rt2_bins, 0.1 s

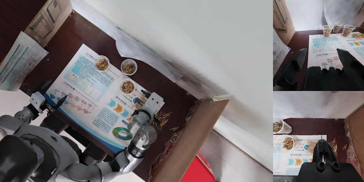R 350 -195 100, 56 -2 -83, 2 -100 4, 1. L 165 142 76, 94 -14 -30, -15 -99 -1, 81. Camera 288 -172 1187, 5 5 -100, 61 -80 -1

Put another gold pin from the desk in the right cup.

0 127 137 129 128 123 128 254 128 128 128 128 128 128 0
